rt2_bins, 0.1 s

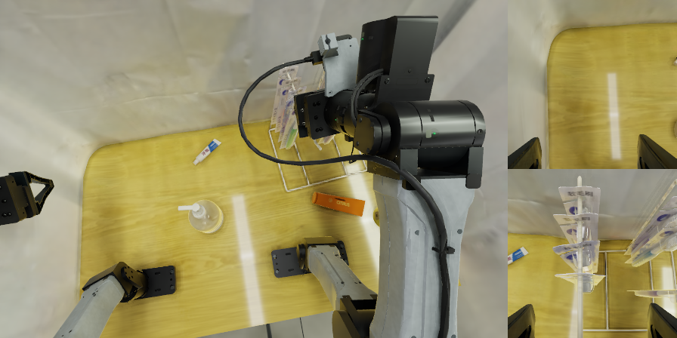R 270 -233 344, 64 9 -76, 13 -99 -1, 73. L 192 278 327, 50 3 -86, 2 -100 -2, 61. Camera 39 -88 723, 32 -4 -95, -14 -99 -1

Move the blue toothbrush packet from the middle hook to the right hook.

0 141 115 130 128 125 128 63 128 128 128 128 128 128 95
